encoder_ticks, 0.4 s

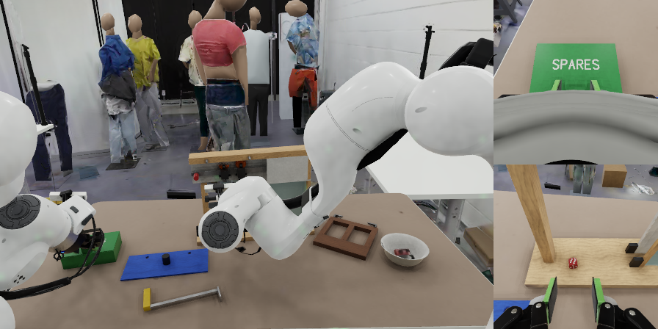R joints 19 22 34 -118 -102 134 125, 522 56 73, 85 8 -53, 9 -100 0, 46. L joints 69 -21 -62 -169 29 208 -40, 476 435 60, 68 12 -72, 18 -98 0, 45. Camera -268 -27 581, 93 1 -37, -1 -100 -4
2264,2296,2430,701,886,3578,3475,46,2838,1804,1339,120,2377,4410,1587,45

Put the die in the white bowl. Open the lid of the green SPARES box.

2268,2328,2420,729,867,3577,3477,47,2838,1804,1339,120,2377,4410,1588,44
